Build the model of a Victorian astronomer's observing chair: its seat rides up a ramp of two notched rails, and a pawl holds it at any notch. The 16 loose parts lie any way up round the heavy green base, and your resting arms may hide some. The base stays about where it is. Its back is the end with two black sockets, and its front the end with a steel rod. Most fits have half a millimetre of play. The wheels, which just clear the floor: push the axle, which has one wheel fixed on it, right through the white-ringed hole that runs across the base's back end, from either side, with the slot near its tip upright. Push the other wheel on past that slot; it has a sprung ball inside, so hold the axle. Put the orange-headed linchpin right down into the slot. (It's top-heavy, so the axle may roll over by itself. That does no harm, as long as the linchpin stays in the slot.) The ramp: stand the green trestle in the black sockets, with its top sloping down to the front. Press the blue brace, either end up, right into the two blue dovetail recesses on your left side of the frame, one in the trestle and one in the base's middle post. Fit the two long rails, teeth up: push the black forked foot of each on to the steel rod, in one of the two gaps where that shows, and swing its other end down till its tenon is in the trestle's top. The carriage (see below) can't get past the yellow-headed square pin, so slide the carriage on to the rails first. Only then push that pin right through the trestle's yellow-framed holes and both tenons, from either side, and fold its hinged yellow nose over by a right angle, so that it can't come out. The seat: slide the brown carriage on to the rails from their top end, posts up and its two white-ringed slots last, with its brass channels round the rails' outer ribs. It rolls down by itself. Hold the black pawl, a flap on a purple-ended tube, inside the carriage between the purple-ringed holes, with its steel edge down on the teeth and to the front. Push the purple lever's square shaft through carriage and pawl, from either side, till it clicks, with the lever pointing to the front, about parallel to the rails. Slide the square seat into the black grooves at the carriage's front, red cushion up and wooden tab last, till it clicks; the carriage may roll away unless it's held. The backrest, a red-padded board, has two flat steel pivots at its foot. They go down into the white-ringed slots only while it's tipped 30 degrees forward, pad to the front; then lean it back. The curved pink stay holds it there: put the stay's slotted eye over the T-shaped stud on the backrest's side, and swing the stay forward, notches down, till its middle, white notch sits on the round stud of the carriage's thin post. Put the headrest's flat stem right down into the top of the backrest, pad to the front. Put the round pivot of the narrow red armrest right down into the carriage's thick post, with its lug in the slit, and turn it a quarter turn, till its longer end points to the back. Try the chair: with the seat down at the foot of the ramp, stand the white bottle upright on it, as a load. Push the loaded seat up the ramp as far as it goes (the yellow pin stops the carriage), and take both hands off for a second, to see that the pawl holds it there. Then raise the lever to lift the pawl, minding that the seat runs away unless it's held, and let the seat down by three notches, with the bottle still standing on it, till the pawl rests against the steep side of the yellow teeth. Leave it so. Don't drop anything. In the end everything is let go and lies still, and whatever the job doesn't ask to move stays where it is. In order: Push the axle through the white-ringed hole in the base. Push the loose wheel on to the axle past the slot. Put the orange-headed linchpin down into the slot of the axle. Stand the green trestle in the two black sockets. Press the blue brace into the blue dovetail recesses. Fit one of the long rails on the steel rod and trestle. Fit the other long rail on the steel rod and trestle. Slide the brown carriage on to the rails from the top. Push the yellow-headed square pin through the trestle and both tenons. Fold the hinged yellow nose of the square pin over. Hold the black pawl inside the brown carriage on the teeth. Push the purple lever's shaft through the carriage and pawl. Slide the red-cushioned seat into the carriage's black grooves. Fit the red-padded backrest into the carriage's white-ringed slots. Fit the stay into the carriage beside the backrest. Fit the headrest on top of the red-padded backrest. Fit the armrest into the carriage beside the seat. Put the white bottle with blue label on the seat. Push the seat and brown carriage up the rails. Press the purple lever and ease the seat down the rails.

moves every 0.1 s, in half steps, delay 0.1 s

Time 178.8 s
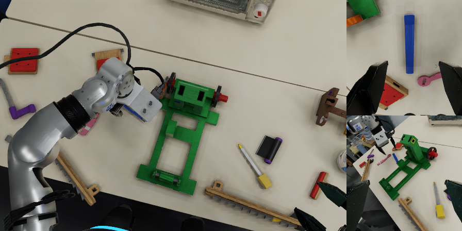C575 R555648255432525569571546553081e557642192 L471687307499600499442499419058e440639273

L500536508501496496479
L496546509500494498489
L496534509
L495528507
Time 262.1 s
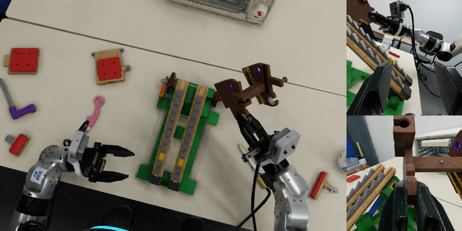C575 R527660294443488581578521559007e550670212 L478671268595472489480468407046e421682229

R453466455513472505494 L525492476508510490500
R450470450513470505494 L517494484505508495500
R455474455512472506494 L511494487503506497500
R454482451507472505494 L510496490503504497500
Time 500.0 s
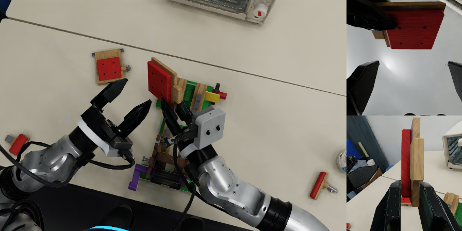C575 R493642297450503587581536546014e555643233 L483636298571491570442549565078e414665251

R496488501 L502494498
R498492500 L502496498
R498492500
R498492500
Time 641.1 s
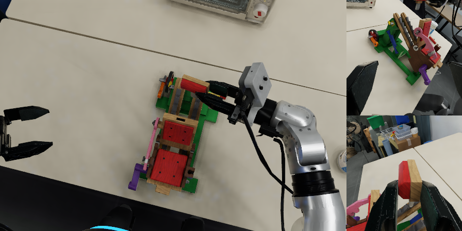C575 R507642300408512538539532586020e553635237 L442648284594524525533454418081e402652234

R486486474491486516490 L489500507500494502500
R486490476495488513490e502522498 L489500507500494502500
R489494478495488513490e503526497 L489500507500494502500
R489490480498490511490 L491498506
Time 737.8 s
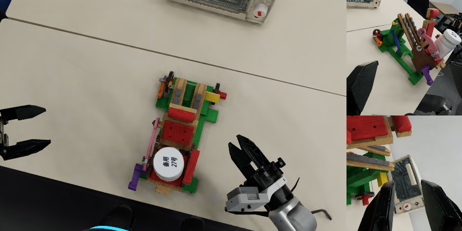C575 R524652278441500581531408523027e550668199 L440648285593525528537454419081e405625228

R462516457535484474500
R454524449531478475500
R448530442527474475500
R461524455517480484500
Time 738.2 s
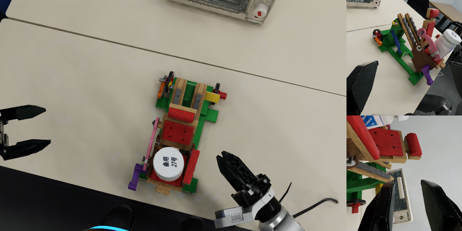C575 R516656270432494573516401507027e545672196 L440648285593525528537454419081e405625228

R463528455513480487500
R460534450510476488500
R457538444510474488500
R453544447506474490500
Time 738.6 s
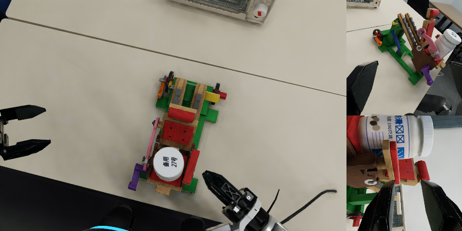C575 R510661262423495564507400500027e541675194 L440648285593525528537454419081e405625228

R453548453503476493500
R456548459501478494500
R463540465499482496500
R467532479500488498500
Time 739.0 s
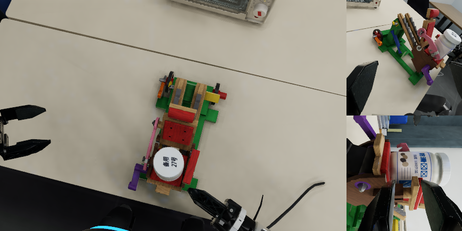C575 R503669256416497555502400498027e537678193 L440648285593525528537454419081e405625228

R469526491498492500500
R473522498498494500500
R475518499498494500500
R479516499498494500500e498502500
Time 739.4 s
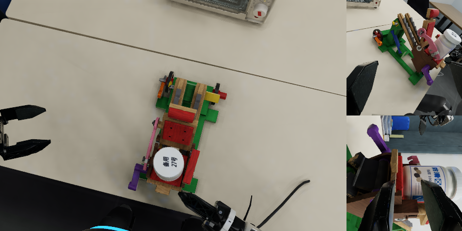C575 R499672255415498553501400498027e533680194 L440648285593525528537454419081e405625228

R481514496498494500500e502498500
R481512496
R481508498
R481506498
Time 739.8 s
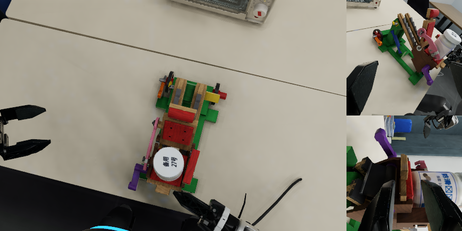C575 R496675256414499551500400499027e532680194 L440648285593525528537454419081e405625228

R487504495
R490500494
R493498495e508496498
R493498495
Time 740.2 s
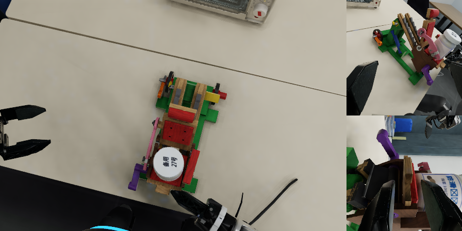C575 R496676256414499551500400499027e532681195 L440648285593525528537454419081e405625228

R492498494
R492496494
R492496494
R492498494
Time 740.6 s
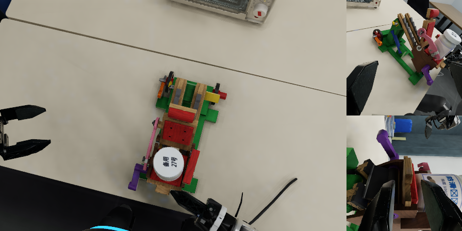C575 R496676256414499551500400499027e532680194 L440648285593525528537454419081e405625228

R492498494
R492498494
R494496493
R494496493
R494496493
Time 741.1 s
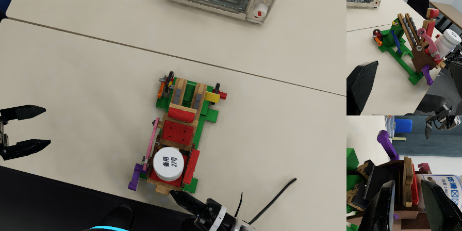C575 R495676256414499551500400499027e532680194 L440648285593525528537454419081e405625228

R495496495
R495496495
R495496495
R495496495
R495496495
R497496497
R498496498
hold
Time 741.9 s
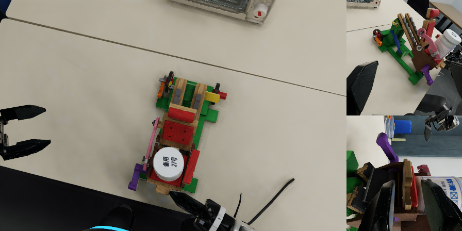C575 R495676255414499550501400499027e532680194 L440648285593525528537454419081e405625228

hold
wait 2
R489500505500498500493
R480502511500498500493
R476502512
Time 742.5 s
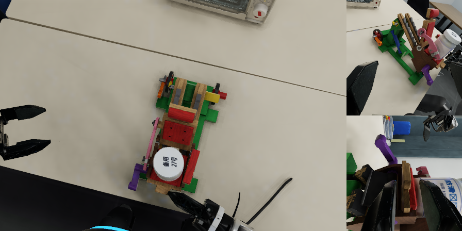C575 R493675256413497549503400499021e531681195 L440648285593525528537454419081e405625228

R480504511
R485504507
R488504509e507498503
R486504509e507498503
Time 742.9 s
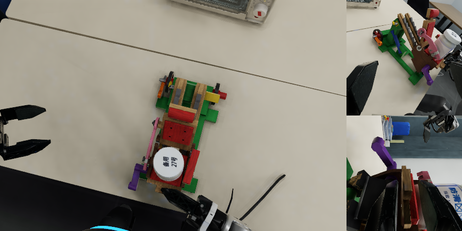C575 R490675257413497549502400499021e530682196 L440648285593525528537454419081e405625228

R484502510
R484500510
R489500507
R495502503
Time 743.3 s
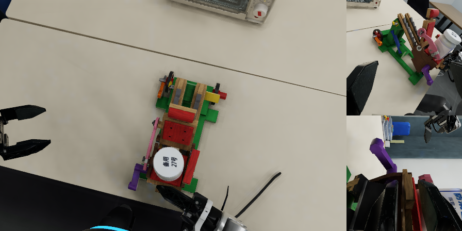C575 R488675259413497549503400499021e530682197 L440648285593525528537454419081e405625228

hold
hold
R498500500500500498479
R500500500500500500479
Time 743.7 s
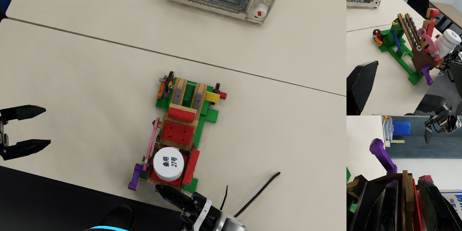C575 R488675259413498549502400499008e530682197 L440648285593525528537454419081e405625228

R500500500500500500493
R500498500500500502493
R500498500500500502493
hold
R503496505
R505492511
R505490515500502502493
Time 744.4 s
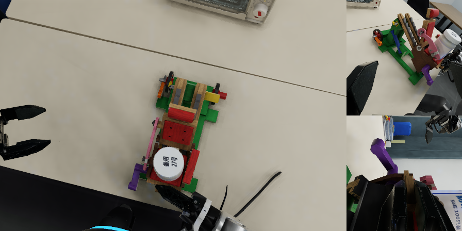C575 R488675259413499549501400499008e531682197 L440648285593525528537454419081e405625228

R506490517
R506490517
R506488517
R506488517
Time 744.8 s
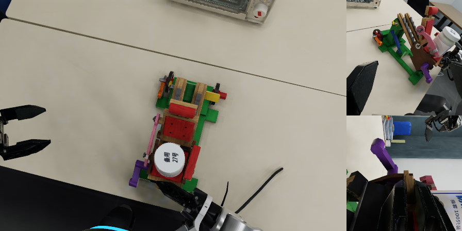C575 R488674261413499549501400499008e532682199 L440648285593525528537454419081e405625228

R506488517
R506488519
R506490517
R506490517
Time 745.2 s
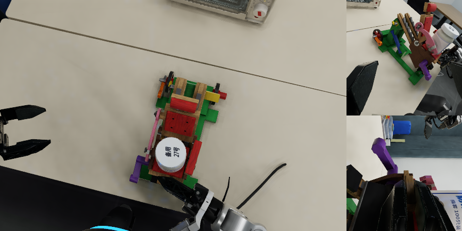C575 R489673263413498549501400499008e533682201 L440648285593525528537454419081e405625228

R508488519
R508488519
R506488519
R506488519
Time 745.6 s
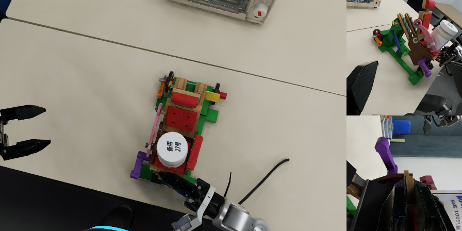C575 R489672266413498549502400499008e535681204 L440648285593525528537454419081e405625228

R506490517
R508490517
R508488519
R506488519
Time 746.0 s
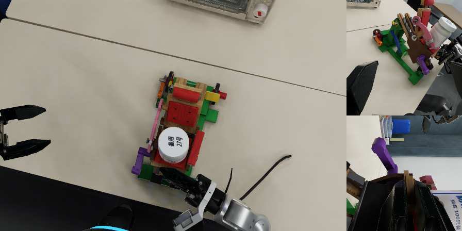C575 R490671268413498549502400500008e536681206 L440648285593525528537454419081e405625228

R506488519
R508488519
R508488519
R508488519
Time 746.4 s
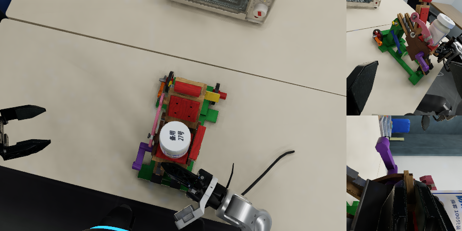C575 R491670270413498549502400500008e537681208 L440648285593525528537454419081e405625228

R507488521
R506488519
R505490515
R506494509
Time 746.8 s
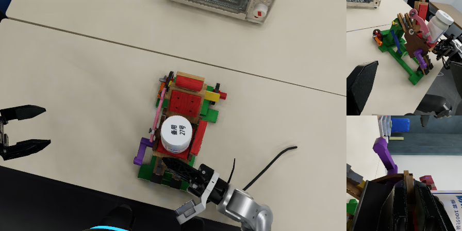C575 R491669272413498549502400500008e537680210 L440648285593525528537454419081e405625228

R506494507
R504494507
R504494507
R504494507
R504494507
R504494507
R503496505
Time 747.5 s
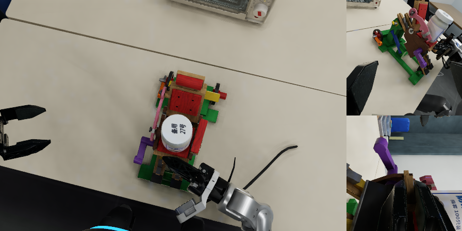C575 R491669273413498549502400500008e538680211 L440648285593525528537454419081e405625228

R503496503
R502496502
R502496502
R502496502
R502496502
R502498502
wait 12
R501496506
R502494510
R503492514
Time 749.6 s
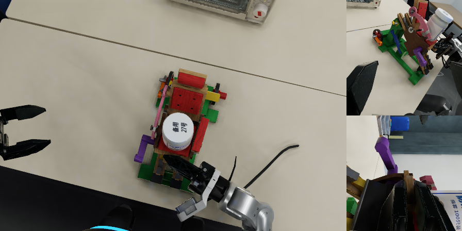C575 R492668274413498550502400499008e538680212 L440648285593525528537454419081e405625228

R503492512
R503492512
R503492512
R503490514
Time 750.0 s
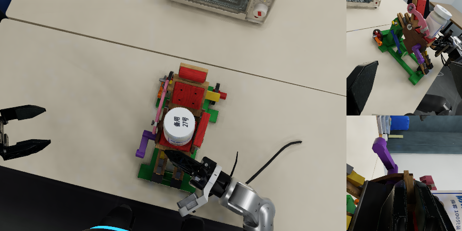C575 R492667276413498550502400499008e539679214 L440648285593525528537454419081e405625228

R503490514
R503490514
R503490514
R503490514
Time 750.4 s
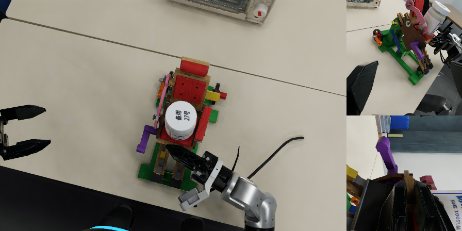C575 R493666279414498550502400499008e540678217 L440648285593525528537454419081e405625228

R505492513
R505492513
R503490514
R504490516
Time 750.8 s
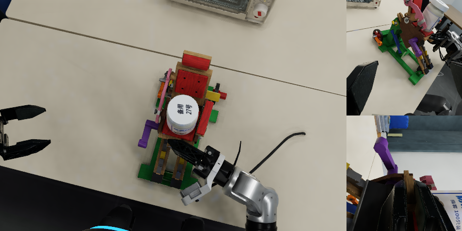C575 R494664281413498550502400499008e540677219 L440648285593525528537454419081e405625228

R503490514
R503492514
R503492514
R505492513
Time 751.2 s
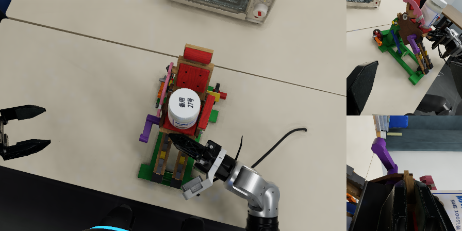C575 R494663284414498550502400499008e541676222 L440648285593525528537454419081e405625228

R505492513
R505490513
R504490516
R503492514
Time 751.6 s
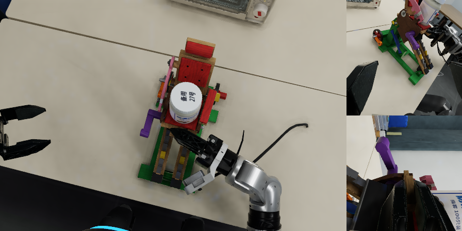C575 R495662286413498550502400499008e541675224 L440648285593525528537454419081e405625228

R504492509
R504494507
R503494505
R502494508
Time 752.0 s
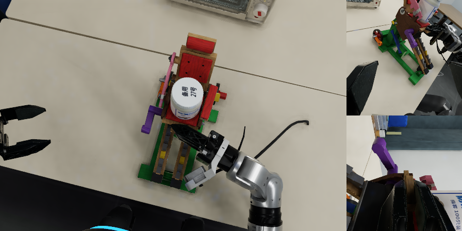C575 R496661288413498550502400500008e541674226 L440648285593525528537454419081e405625228

R502494508
R501494506
R503494505
R500500500
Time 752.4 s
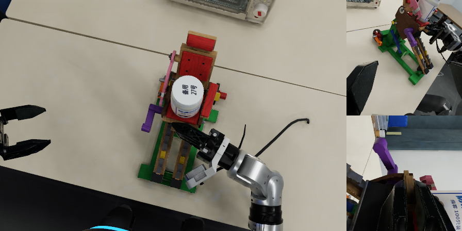C575 R496661288413498550502400500008e542674226 L440648285593525528537454419081e405625228

hold
hold
hold
hold
